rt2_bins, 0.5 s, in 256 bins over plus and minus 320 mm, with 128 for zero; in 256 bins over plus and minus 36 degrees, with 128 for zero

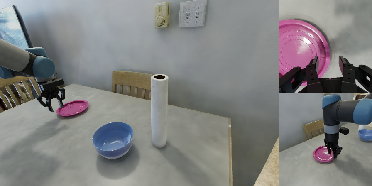R 609 243 65, -1 0 -100, -99 12 1, 41. Camera 295 -477 425, 77 47 -43, 49 -87 -6

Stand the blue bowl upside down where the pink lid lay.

0 128 127 128 128 128 128 132
